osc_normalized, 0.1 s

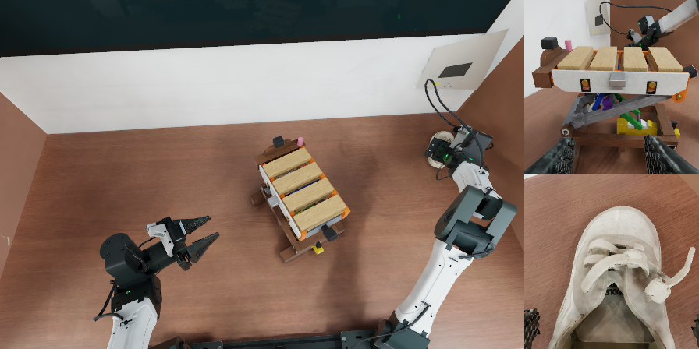R 559 -631 46, 68 -37 -64, -49 -87 -1, 91. L 269 156 240, 47 -88 -4, -88 -47 0, 43. Camera 57 43 865, 48 -3 -88, -7 -100 -1

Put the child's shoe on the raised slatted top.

[0.001, -0.002, 0.000, 0.000, 0.000, 0.000, -0.99, 0.000, 0.000, 0.000, 0.000, 0.000, 0.000, 0.06]
